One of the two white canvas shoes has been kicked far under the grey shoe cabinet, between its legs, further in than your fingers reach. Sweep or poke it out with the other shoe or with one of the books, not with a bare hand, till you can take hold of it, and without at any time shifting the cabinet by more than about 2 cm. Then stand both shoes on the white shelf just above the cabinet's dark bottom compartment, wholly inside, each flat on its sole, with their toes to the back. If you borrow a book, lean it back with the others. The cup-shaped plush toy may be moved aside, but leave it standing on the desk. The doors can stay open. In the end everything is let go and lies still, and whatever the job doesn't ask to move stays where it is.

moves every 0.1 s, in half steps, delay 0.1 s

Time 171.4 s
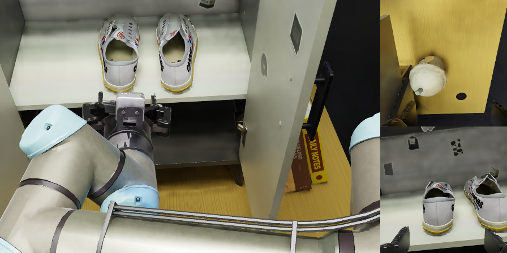C549 R468656406489528595599513508088 L370653362497589546400500494087

R503496490
R501496490
R501498490
R501498490500498498500
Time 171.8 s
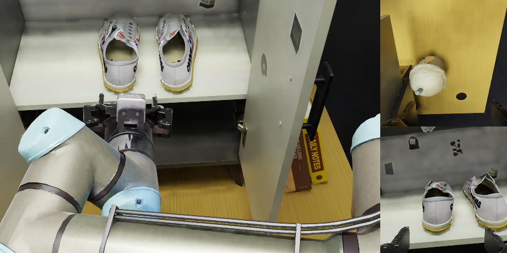C549 R469655404489528595599513508088 L370653362497589546400500494087

R503498492
R501498494
R501498494
R501498494
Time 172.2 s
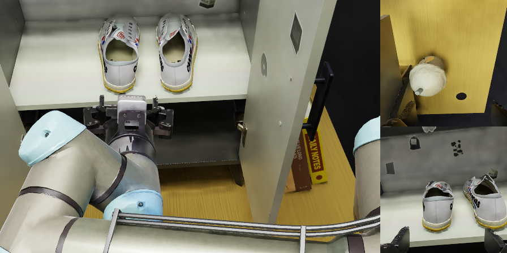C549 R469655403488528595599512509088 L370653362497589546400500494087

R503498492498500498500
R501500492
R501498494
R499500494
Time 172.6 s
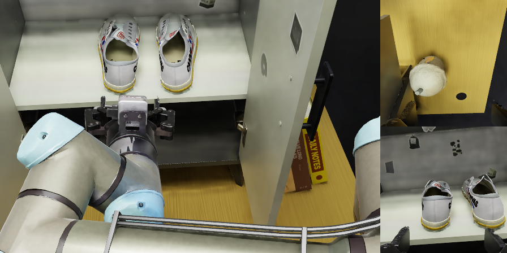C549 R470655402488529595599511509088 L370653362497589546400500494087

R501498494
R501498492
R501498494
R501500496
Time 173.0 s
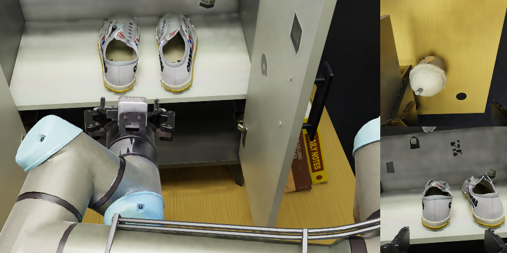C549 R470654401488529595599511509088 L370653362497589546400500494087

R500500498
hold
hold
hold
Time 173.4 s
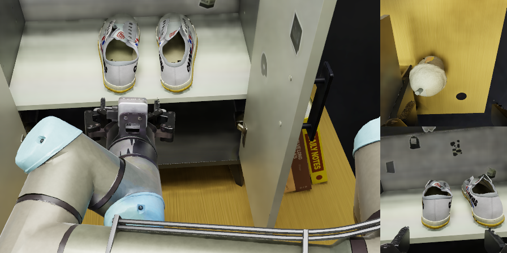C549 R470654401488529595599511509088 L370653362497589546400500494087

hold
hold
hold
hold
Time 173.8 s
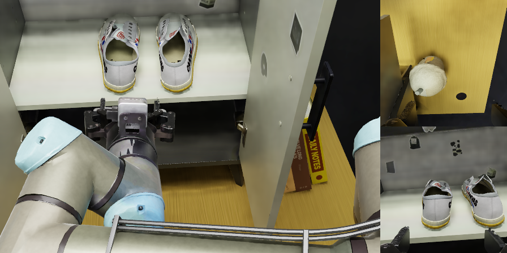C549 R470654401488529595599511509088 L370653362497589546400500494087

hold
hold
hold
hold
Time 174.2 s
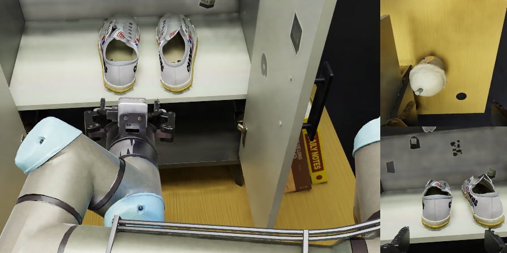C549 R470654401488529595599511509088 L370653362497589546400500494087

done
